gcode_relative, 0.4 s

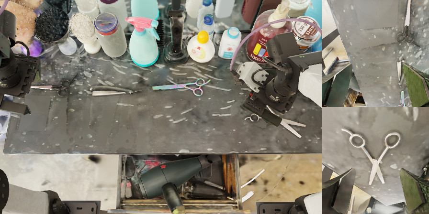R 281 -266 49, 8 8 -99, 85 -53 2, 76. L 286 363 159, 2 31 -95, 99 -13 -3, 86. Camera 6 4 848, 33 4 -94, 1 -100 -4

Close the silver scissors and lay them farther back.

T1 G91 G1 X-0.5 Y0.1 Z-0.5 A0.2 B0.4 C0.0 S75.8
T2 G91 G1 X0.1 Y-0.3 Z0.0 A0.0 B0.0 C0.0 S86.6
